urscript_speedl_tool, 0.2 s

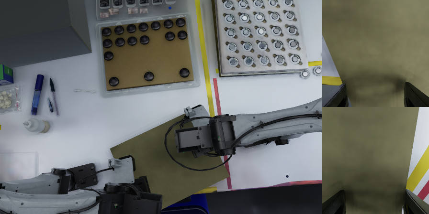R 101 819 31, -7 100 -4, 90 8 43, 60. L -101 813 -109, 11 99 4, 96 -11 27, 59. Camera 870, -3 99 17, 100 3 0

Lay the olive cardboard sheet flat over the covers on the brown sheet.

speedl(in_tool([0.003, 0.003, -0.001, 0.01, 0.00, -0.02]), a=5) # right
rq_move(98) # right
speedl(in_tool([0.002, -0.002, -0.001, 0.00, 0.00, 0.00]), a=5) # left
rq_move(100) # left
